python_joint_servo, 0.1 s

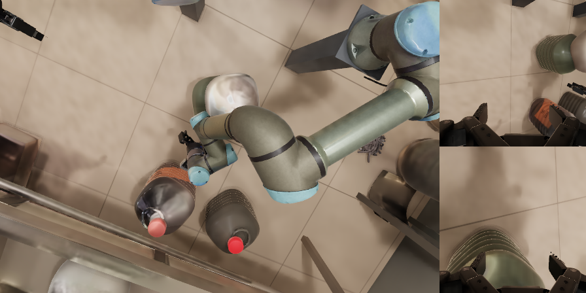R joints 233 -7 75 -156 -109 157, -557 45 301, 21 24 -95, 18 94 28, 88. L joints 206 -59 114 -129 -71 -65, -402 621 637, -18 -41 -89, 1 -91 42, 87. Camera -314 85 1531, -18 -14 -97, 43 -90 5
right.servo_j([4.072, -0.120, 1.307, -2.727, -1.897, 2.736])
right.gripper.move(0.088)
left.servo_j([3.591, -1.022, 1.995, -2.243, -1.231, -1.127])
left.gripper.move(0.087)

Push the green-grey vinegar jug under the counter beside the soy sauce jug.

right.servo_j([4.099, -0.124, 1.311, -2.727, -1.906, 2.712])
